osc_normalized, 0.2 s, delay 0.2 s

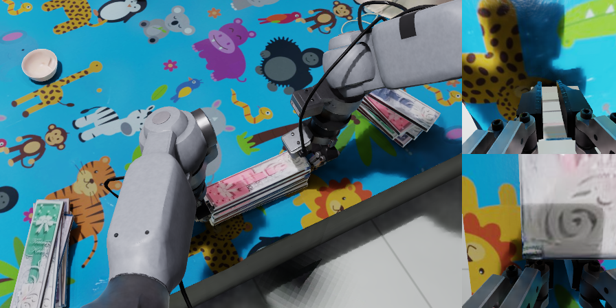R 519 -173 21, 0 15 -99, 100 0 0, 14. L 521 46 21, 0 -15 -99, 100 0 0, 14. Camera 100 200 1015, 45 -23 -86, -45 -89 0

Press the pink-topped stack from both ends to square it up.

[0.004, -0.009, -0.017, 0.081, -0.001, -0.001, 0.63, -0.001, 0.009, -0.017, -0.075, -0.004, -0.001, 0.65]
